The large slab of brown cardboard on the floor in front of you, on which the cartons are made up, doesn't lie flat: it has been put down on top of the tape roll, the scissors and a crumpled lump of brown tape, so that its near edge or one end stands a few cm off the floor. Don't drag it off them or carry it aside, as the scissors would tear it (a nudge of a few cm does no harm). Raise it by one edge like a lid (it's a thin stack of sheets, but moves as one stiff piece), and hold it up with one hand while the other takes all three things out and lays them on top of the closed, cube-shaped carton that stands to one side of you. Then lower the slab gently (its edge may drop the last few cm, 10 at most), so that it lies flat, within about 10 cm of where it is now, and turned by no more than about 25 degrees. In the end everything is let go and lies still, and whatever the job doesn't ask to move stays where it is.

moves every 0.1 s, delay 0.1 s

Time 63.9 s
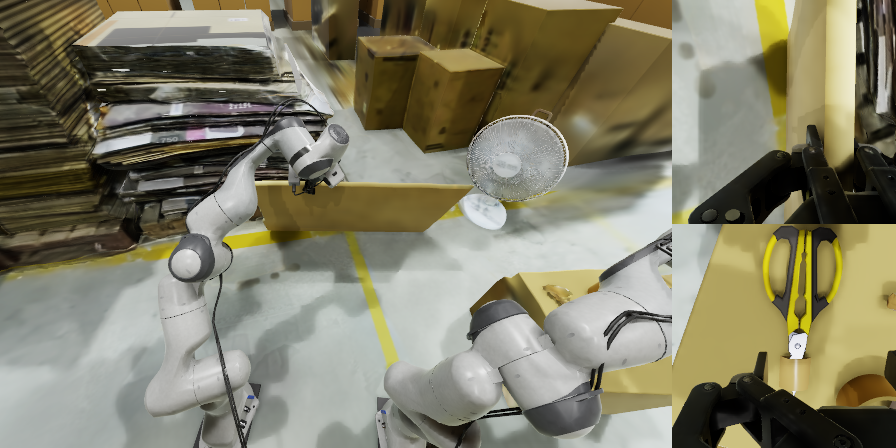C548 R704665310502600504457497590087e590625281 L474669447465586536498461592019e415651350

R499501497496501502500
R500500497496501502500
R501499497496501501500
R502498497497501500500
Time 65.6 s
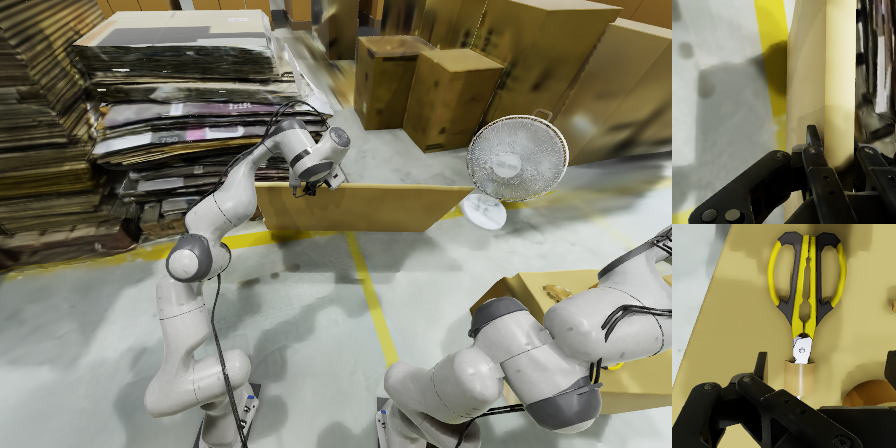C548 R704665309500600500458500591087e592625283 L475669443464585539498457590019e411650349

L497516458510500500490
L495520455510499499490
L495524450511499499490
L494520459509499499490
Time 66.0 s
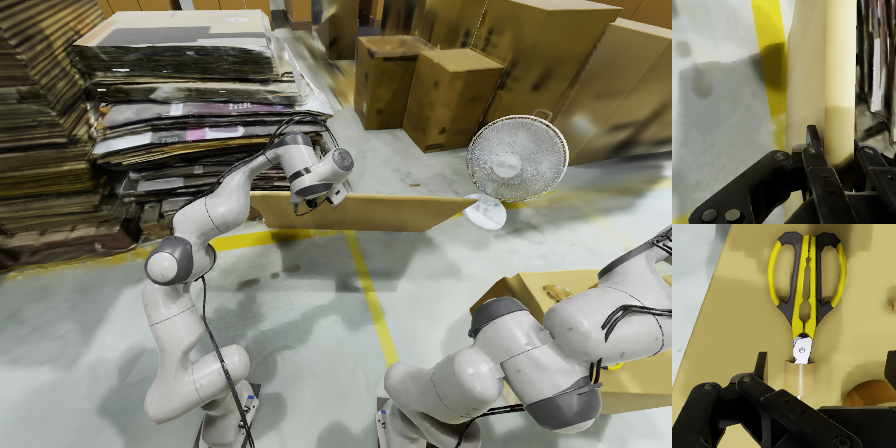C548 R704665309500600500458500591087e592625283 L476673433464580547499449586019e401649347

L494522459510499499490
L494524458510499499490
L494526454512499499490
L493520463510500499490
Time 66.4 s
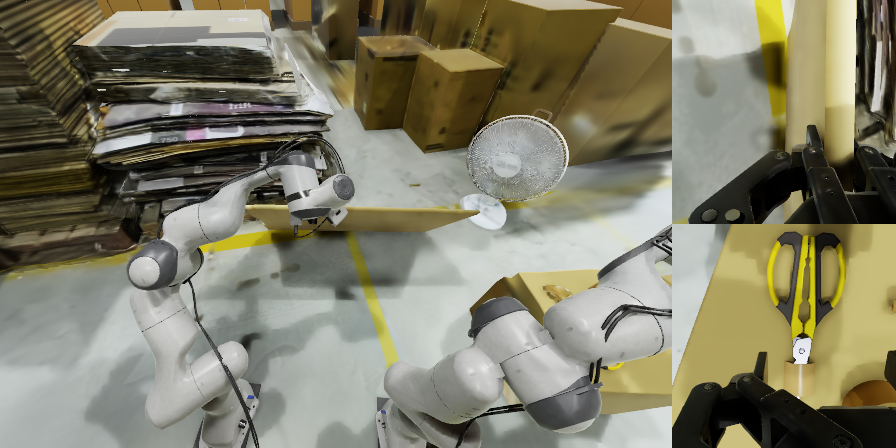C548 R704665310500600500458500591087e592625283 L477680421464575555498441581019e393649344

L493521463511500499490
L492521463512500500490
L492524460514500500490
L492517469512501500490
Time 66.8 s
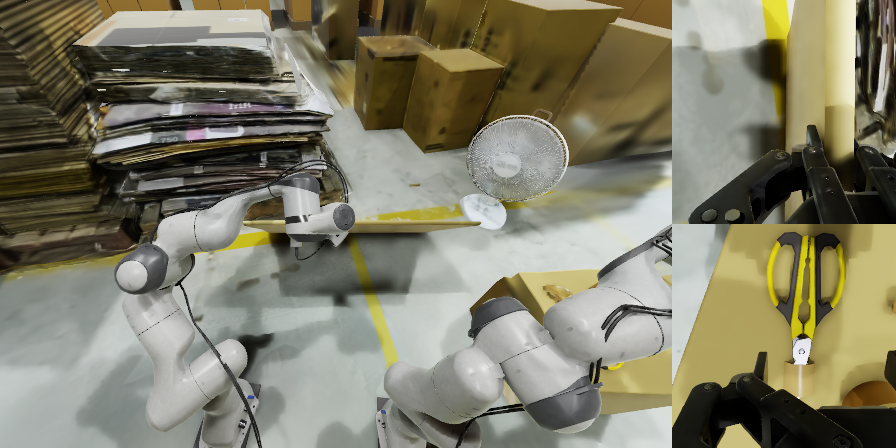C548 R703665310500600500458500591087e592625283 L477687412464572560497435576019e388649342

L491518469512501501490
L490519469513501501490
L490522465514500501490
L490516472512500501490
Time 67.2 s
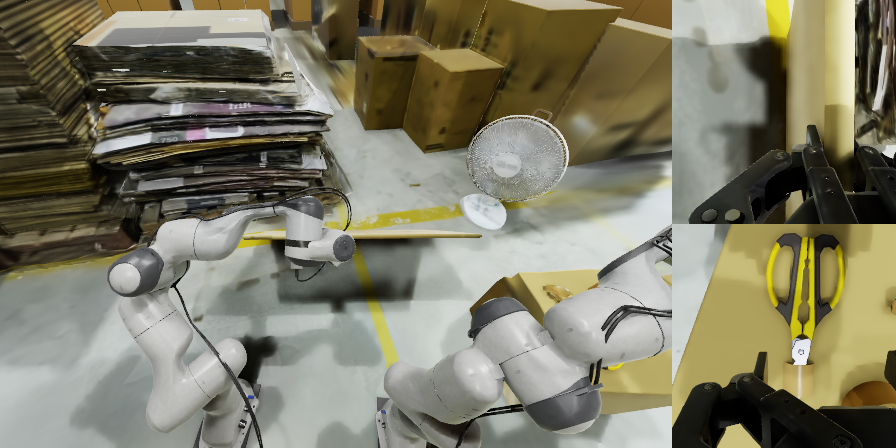C548 R703665310500600500458500591087e591625282 L478694402464566566498429570019e386649341

L490517472513500501490
L490518472514500501490
L489522470515500501490
L489515477513500501490
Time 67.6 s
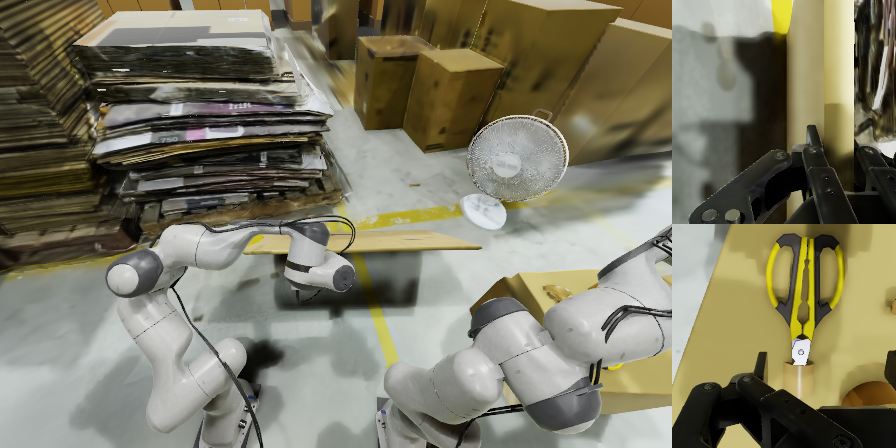C548 R703665310500600500458500591087e591625282 L479703393465561571497423564019e385650341

L488516478514499502490
L486517478515498503490
L486521476517498503490
L486514481515497504490
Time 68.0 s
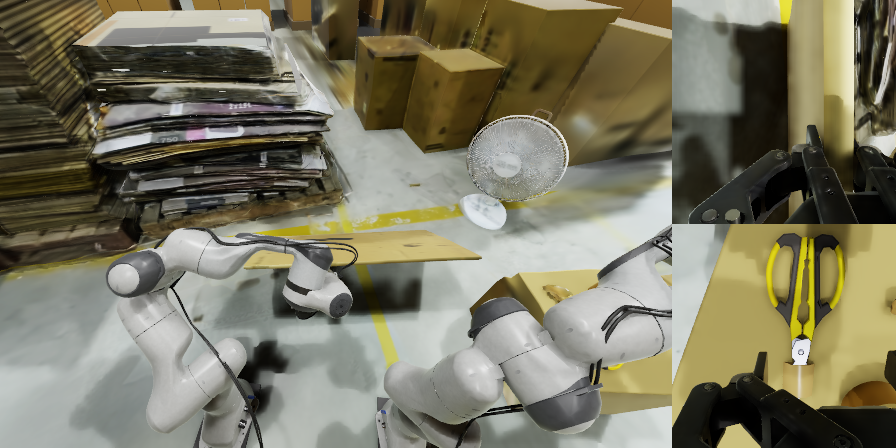C548 R703665310500600500458500591087e591625282 L480713385468556577497419558019e387649341

L485516481516497504490
L484519480517496505490
L484524478518496505490
L483517483516496505490
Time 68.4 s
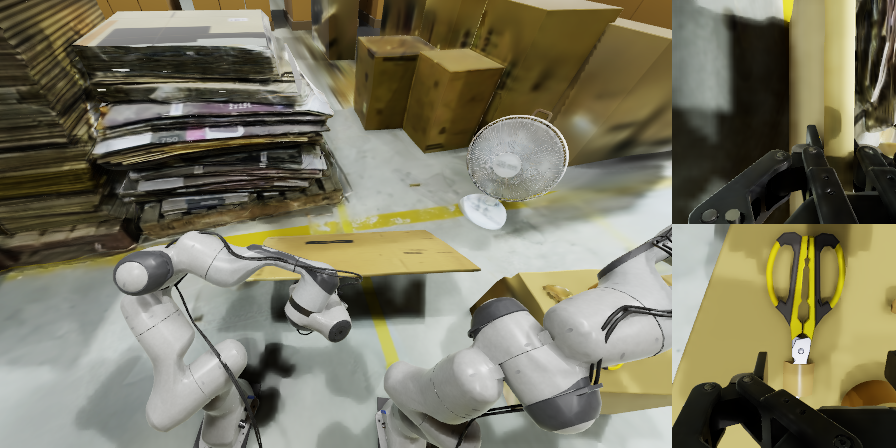C548 R703665310500600500458500591087e591625282 L480721379468550581497414552019e392647341

L483518483516496504490
L482520484516496504490
L481526482517495504490
L481518487515495504490
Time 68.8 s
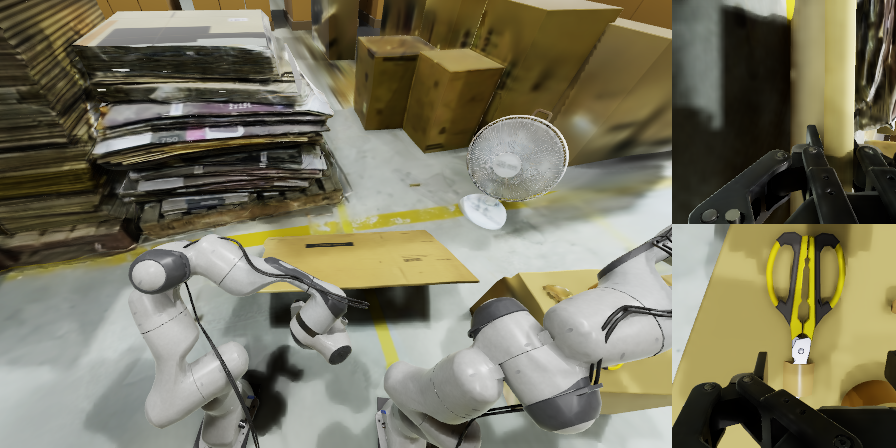C548 R703665310500600500458500591087e591625282 L481731372468543584497411545019e403643341

L480520488512496503490
L480522489509495502490
L479528487507495501490
L479521490506495501490
